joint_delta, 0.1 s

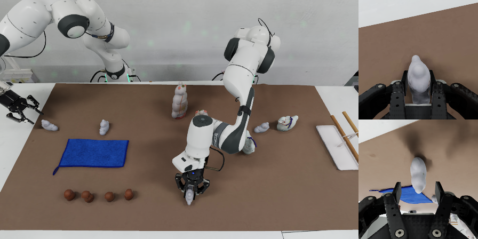R joints 2 31 -61 -112 58 88 31, 432 -714 73, 25 62 -74, -93 38 0, 58. L joints -31 56 -6 -61 21 144 -27, 792 20 26, 47 -10 -88, -23 -97 -2, 36. Camera 1036 -40 875, -59 2 -80, 1 100 2

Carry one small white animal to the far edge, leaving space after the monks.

R500500500500500500500501 L502519500516497513497465
